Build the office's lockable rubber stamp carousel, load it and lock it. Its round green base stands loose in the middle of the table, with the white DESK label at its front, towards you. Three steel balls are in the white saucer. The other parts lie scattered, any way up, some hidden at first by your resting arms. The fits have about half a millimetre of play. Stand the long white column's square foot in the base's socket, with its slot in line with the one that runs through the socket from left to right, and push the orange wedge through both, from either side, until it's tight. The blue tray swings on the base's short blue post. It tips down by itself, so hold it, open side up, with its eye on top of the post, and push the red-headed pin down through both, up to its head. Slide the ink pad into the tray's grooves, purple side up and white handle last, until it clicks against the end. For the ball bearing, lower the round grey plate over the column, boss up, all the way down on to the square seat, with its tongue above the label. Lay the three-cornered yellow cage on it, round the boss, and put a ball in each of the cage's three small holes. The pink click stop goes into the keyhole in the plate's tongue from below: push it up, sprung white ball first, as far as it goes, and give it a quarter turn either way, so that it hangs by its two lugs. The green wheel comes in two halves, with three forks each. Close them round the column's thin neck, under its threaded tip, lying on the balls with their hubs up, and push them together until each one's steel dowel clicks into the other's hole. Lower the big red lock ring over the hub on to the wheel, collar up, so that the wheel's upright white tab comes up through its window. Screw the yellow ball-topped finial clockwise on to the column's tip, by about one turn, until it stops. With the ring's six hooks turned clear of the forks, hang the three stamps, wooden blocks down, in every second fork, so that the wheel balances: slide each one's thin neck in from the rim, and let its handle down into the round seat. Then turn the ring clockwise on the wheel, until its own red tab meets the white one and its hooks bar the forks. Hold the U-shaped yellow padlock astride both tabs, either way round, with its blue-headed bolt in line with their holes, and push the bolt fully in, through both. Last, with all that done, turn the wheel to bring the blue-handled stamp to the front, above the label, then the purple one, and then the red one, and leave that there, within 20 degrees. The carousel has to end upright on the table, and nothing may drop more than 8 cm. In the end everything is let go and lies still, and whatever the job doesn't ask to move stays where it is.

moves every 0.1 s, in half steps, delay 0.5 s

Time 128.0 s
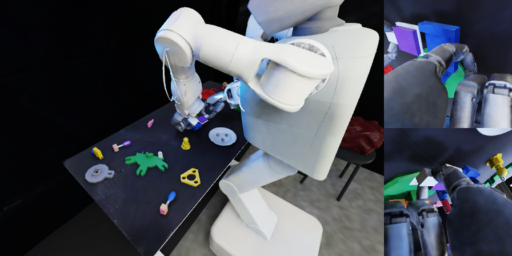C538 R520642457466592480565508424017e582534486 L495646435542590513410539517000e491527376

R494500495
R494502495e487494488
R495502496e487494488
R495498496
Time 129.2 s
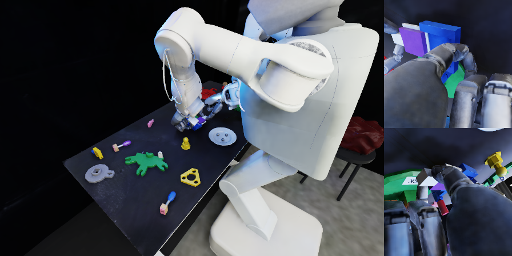C538 R517642454466592480565508424017e578533483 L495646435542590513410539517000e491527376

R495502496
R495500496
R494500495
R497500498
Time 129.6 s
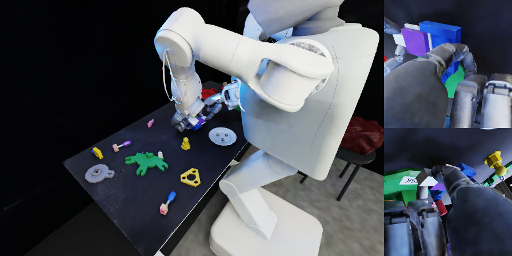C538 R516642453466592480565508424017e577534483 L495646435542590513410539517000e491527376

R497500498
R495502496e490496490
R495502494e488496489
R494500495
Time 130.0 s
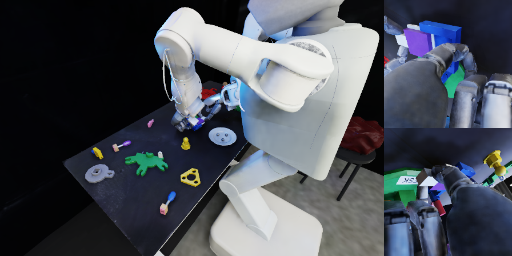C538 R515642452466592480565508424017e577534482 L495646435542590513410539517000e491527376

R494500495
R495500496
R497500498
R495500496
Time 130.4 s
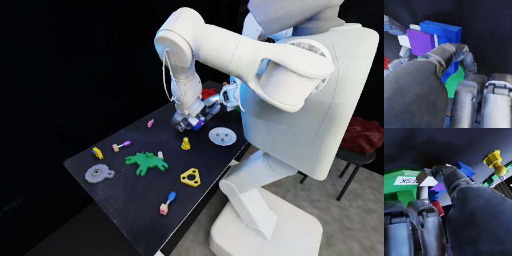C538 R514643452466592480565507424017e575534481 L495646435542590513410539517000e491527376

R494500495
R495500494
R495500494
R495500496
